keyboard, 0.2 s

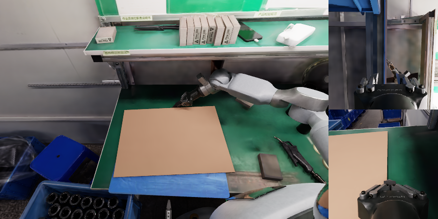R 30 699 586, -80 59 -11, -6 10 99, 0. L -6 699 101, 3 0 100, -1 -100 0, 46. Camera 707, -3 77 63, 100 3 0

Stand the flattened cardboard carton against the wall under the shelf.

R> s8 L> x1
